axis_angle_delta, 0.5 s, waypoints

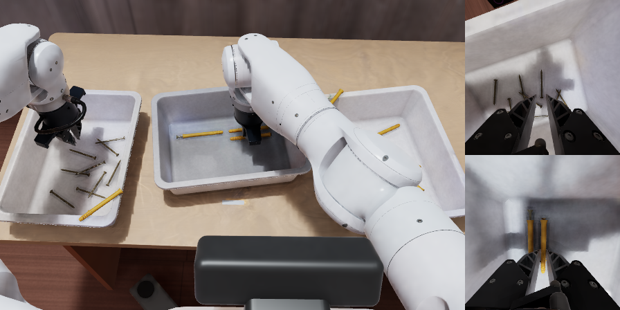R 533 2 17, 4 0 -100, -99 -14 -4, 7. L 483 367 66, 0 0 -100, 94 -35 0, 15. Camera -10 32 835, 51 1 -86, 1 -100 0

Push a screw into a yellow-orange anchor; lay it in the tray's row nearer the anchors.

right position: 0.1 0.1 0.0; rotation: 0.22 0.89 0.40 0.3; gripper: 0.0
left position: 0.0 0.0 0.0; gripper: 1.7
